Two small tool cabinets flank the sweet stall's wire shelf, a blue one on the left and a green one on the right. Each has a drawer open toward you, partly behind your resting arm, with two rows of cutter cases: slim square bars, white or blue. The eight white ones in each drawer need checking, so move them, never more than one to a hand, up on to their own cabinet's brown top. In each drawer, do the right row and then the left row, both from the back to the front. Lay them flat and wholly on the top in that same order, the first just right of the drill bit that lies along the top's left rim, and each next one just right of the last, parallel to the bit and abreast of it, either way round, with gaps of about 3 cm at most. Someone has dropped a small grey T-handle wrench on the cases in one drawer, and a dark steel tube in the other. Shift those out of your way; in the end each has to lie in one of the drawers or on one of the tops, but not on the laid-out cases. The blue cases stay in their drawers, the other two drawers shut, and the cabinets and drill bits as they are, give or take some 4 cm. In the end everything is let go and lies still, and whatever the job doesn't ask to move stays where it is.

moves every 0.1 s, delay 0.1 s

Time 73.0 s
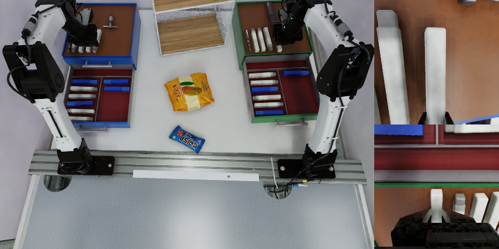C569 R591696413500597525400501495015 L408694407514596525599487496016

R496498508506497502490 L495507514506496503490
R495500506504498501490 L495508513506497503490
R496499503503498501490 L496506512505498502490
R496498502502498501490 L496504511505498502490
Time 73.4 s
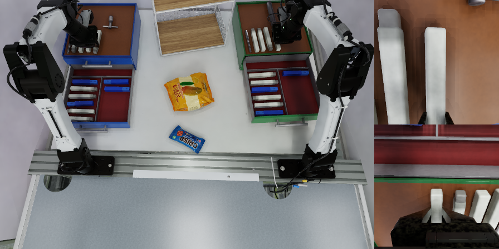C569 R590697416499596529400501493015 L408695408513596526599487497016

R498498502502498501490 L496502511505498502490
R498498502502498501490 L496502511505498502490
R498498502502498501490 L497502511505498502490
R497498502502498501490 L497502511505498502490
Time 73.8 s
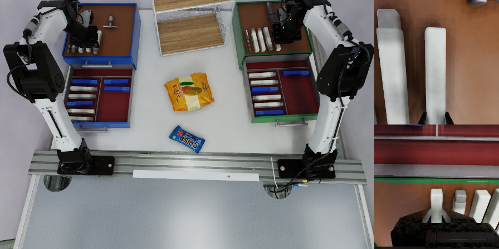C569 R590697416499596529400501493015 L408696408513595527599487497016

R497498502502498501490 L497502510504498502490
R498498502 L497501508503499502490
R498498502 L498500505
R499498502 L499501503
